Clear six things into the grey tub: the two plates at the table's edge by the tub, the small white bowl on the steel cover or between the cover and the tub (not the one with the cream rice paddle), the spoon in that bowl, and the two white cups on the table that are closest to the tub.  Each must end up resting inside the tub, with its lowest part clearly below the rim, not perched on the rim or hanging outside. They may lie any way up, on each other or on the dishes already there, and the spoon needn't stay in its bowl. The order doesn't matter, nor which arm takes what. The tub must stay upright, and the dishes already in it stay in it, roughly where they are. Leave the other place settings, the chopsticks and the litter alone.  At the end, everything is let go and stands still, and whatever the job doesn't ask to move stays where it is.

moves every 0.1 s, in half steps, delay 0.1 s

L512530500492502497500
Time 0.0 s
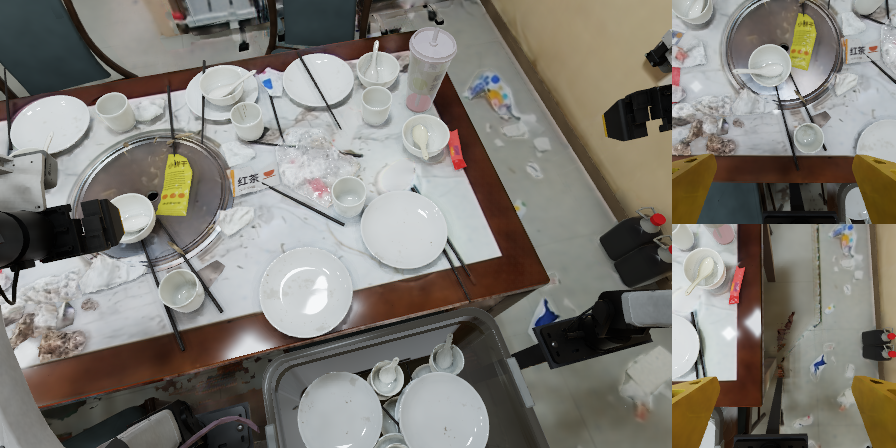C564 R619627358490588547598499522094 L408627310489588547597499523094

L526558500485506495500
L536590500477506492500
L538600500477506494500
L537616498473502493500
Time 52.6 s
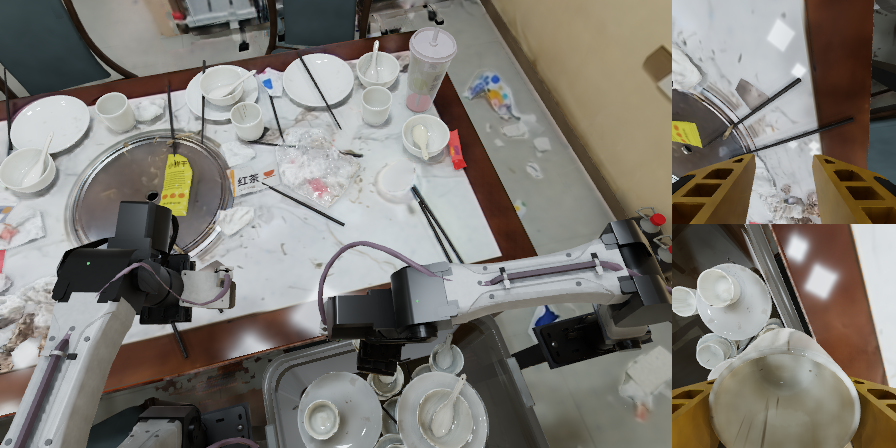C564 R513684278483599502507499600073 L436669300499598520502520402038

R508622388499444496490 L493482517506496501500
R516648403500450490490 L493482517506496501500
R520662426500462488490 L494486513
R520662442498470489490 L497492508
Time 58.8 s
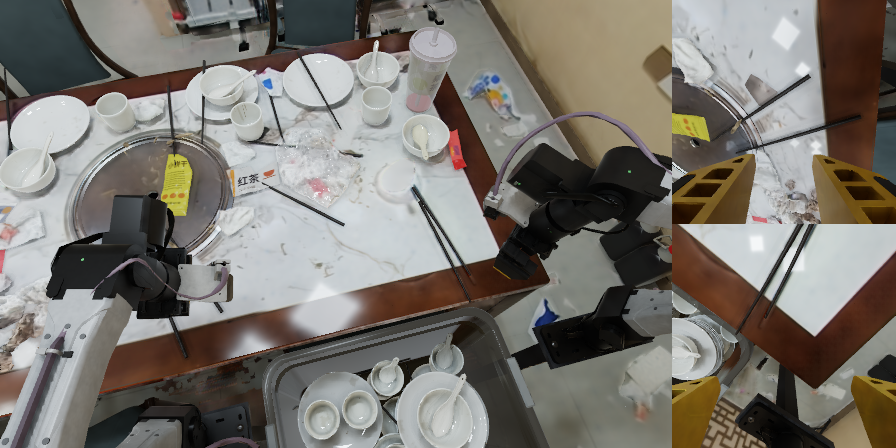C564 R579669322488599509560500580093 L435666302498597523503523403038

R512494502500506500500
R510494500
R510494500
R508494501
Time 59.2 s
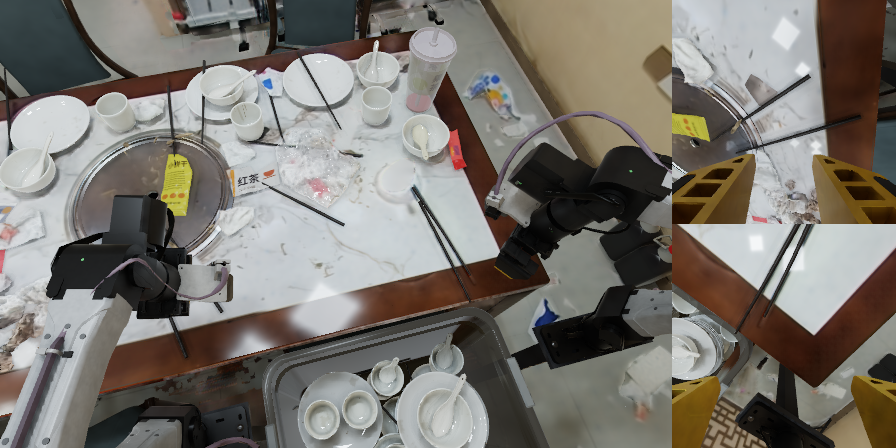C564 R580669322488599509560500580093 L435666302498597523503523403038

R504496503
hold
hold
hold
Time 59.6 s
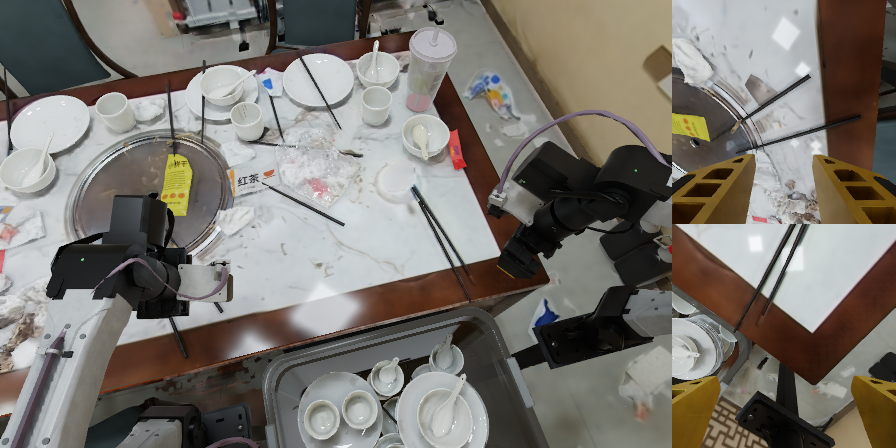C564 R580668322488599509561500579093 L435666302498597523503523403038

hold
hold
hold
hold
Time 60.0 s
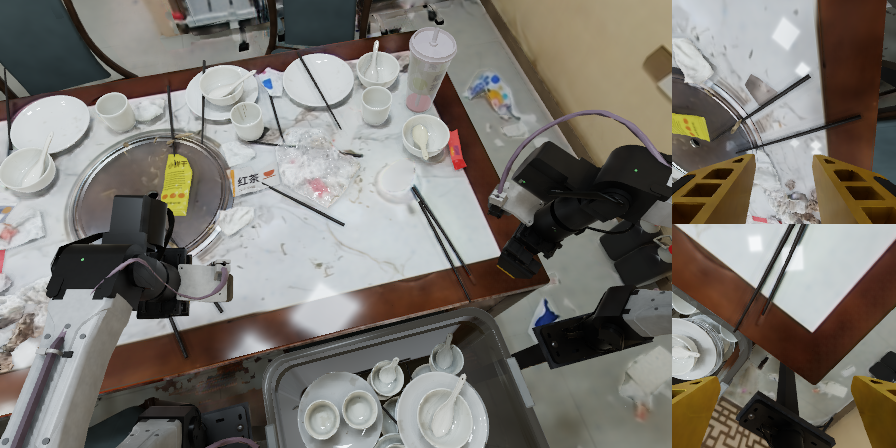C564 R581668322488599509562500579093 L435666302498597523503523403038

hold
hold
hold
hold
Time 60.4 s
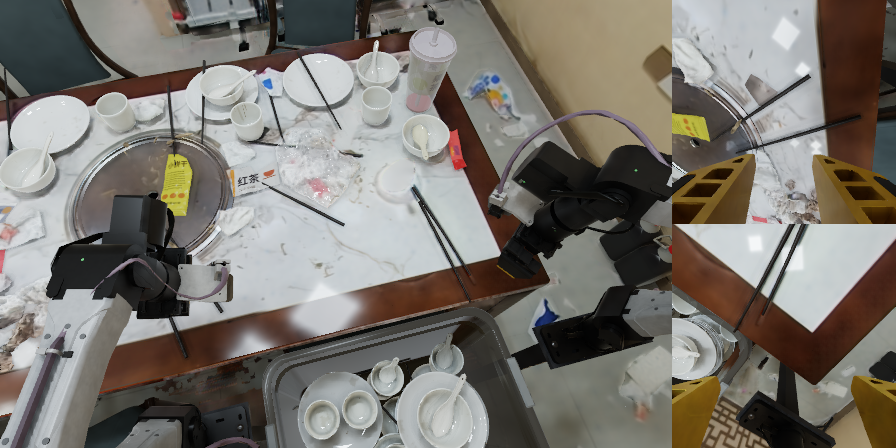C564 R581668322488599509562500579093 L435666302498597523503523403038

hold
hold
hold
hold
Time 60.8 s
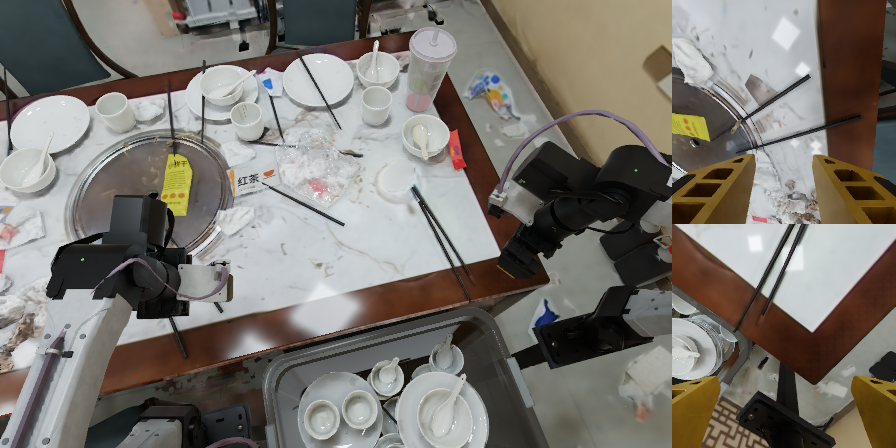C564 R581668322488599509562500579093 L435666302498597523503523403038

done
